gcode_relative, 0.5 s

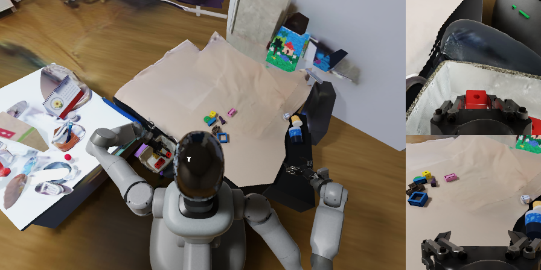R 299 -472 205, 75 28 -60, 35 -94 1, 97. L 410 223 -100, -21 -67 -71, -95 30 0, 35. Camera -181 -7 1301, 48 1 -88, 6 -100 2

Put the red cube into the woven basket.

T2 G91 G1 X0.1 Y0.1 Z-13.9 A0.0 B0.0 C0.0 S0.0
